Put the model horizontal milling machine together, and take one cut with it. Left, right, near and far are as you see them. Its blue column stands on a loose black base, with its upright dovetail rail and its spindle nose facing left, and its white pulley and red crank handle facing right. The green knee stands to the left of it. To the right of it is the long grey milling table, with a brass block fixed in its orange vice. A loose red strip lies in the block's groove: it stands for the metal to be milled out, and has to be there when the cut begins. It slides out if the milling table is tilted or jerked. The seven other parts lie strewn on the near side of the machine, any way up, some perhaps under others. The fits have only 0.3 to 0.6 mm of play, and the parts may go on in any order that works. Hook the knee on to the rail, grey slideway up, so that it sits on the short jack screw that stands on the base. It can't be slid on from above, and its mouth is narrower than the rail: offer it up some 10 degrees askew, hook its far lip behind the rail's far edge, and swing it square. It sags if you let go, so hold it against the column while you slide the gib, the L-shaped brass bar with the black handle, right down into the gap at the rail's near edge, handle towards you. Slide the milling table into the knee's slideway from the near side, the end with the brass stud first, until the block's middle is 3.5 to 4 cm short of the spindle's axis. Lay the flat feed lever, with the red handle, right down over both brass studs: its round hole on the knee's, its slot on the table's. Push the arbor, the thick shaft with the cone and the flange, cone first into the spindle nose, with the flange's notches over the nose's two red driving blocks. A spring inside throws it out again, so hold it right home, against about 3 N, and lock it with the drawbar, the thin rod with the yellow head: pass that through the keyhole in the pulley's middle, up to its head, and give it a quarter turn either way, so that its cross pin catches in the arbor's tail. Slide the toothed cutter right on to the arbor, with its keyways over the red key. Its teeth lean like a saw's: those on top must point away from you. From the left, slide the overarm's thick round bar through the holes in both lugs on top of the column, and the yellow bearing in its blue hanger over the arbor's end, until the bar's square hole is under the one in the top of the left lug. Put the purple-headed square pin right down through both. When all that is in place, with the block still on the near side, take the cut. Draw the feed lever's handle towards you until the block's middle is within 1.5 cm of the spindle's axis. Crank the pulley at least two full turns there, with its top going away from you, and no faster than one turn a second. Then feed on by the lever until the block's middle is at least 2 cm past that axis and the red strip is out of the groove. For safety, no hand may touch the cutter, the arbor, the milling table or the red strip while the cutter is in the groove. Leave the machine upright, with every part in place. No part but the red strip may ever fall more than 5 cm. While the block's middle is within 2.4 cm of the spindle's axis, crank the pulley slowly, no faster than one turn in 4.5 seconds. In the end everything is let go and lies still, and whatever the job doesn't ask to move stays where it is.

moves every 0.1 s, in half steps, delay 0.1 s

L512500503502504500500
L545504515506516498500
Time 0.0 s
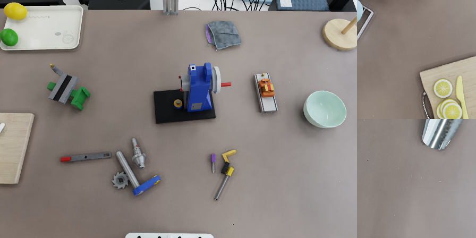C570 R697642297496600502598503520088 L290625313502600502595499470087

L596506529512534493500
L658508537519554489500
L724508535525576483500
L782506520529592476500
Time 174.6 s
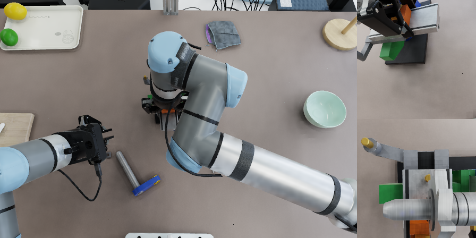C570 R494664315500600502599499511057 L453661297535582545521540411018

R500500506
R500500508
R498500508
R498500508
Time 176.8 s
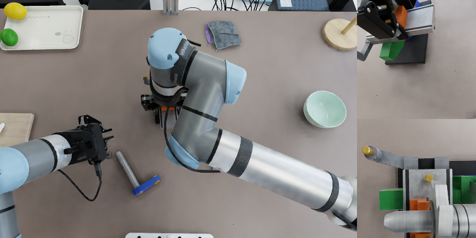C570 R494664317500600502599500511068 L453660297536582545521540411018

R505440480503524522500
R510400467502538534500
R517358455500550544500
R527326438499558552500
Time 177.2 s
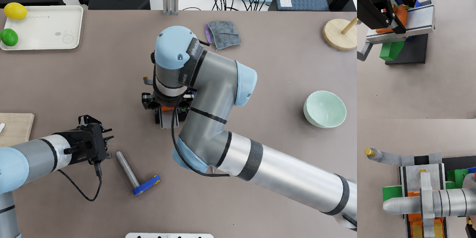C570 R494658315493600503600507503068 L453660297536582545521540411018

R534306424495560556500
R539302416491558555500
R541318418489550549500
R536356432490538539500
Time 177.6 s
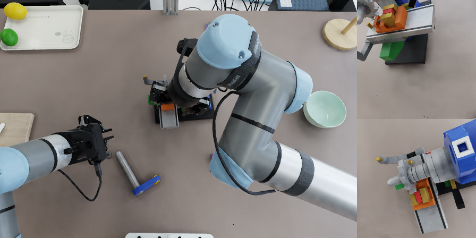C570 R497636306472596506593529479068 L453660297536582545521540411018

R527402454491524525500
R517442473495514514500
R509470485496506508500
R506486494
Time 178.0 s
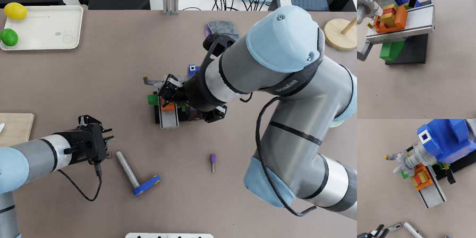C570 R501623300461592507586539467068 L453660297536582545521540411018

R504494498
hold
hold
hold
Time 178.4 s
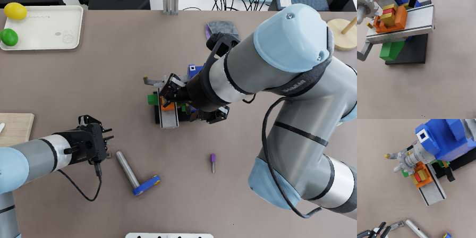C570 R501621299460591506585540466068 L453660297536582545521540411018

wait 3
R494506502502502500500
R482520507502506504500
R467540514504514508500
R445564517505522516500
R429586520503530522500
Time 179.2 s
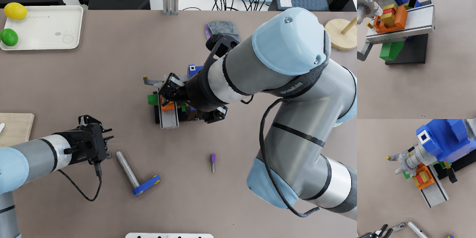C570 R500623300458591509583542464068 L453660297536582545521540411018

R417604519502538530500
R411614513500544538500
R412618505498548542500
R420616497495548546500
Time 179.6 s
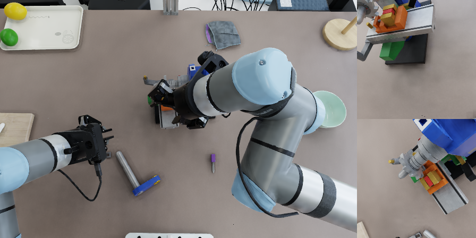C570 R490634303450585516572551453068 L453660297536582545521540411018

R431608488493546548500
R445596481491542547500
R459578478490536541500
R473558481490526531500
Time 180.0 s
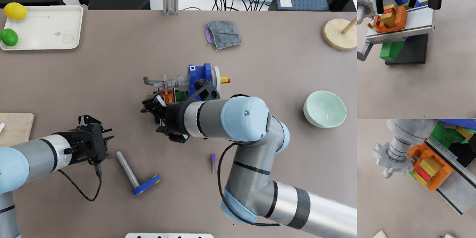C570 R482647303439575526551562440068 L453660297536582545521540411018

R483538485493518520500
R491524490495510512500
R496514492498506506500
R498508494
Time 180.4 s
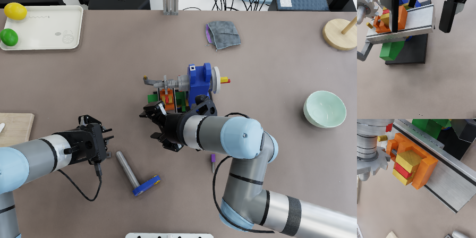C570 R479652301434569529539565434068 L453660297536582545521540411018

R498506496
R498504496
R498504496
hold
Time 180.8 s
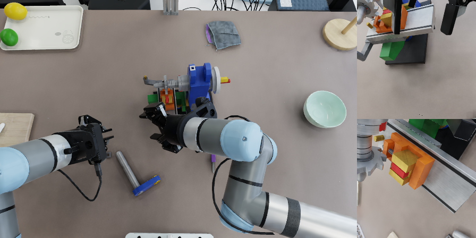C570 R479653301433568530537565434068 L453660297536582545521540411018

hold
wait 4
L482512497494502506500
L433540486481504523500
L366568469462508544500
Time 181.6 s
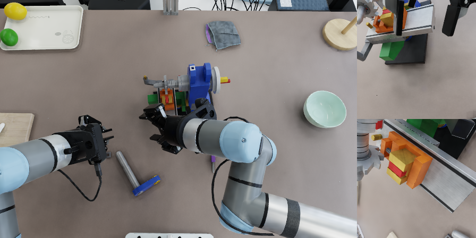C570 R479653300433568530537565434068 L452661297535583544520539410018

L297586447441506561500
L251582424426504568500
L294558433439500554500
L303538425439494548500
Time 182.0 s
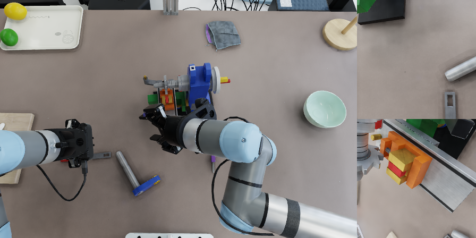C570 R479653300433569529537565434068 L432671291516595525510524403018

L348518436450492535500
L393508452465494524500
L432502470477496513500
L463498484488498507500
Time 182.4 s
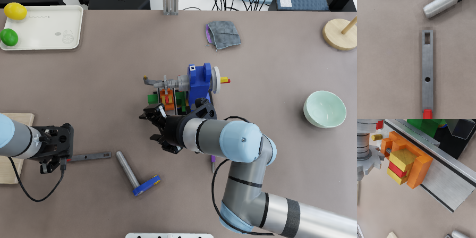C570 R479653300433569530537565434068 L413674284500600504510504401018

L482498493494498502500
L490498499
L494498500
hold
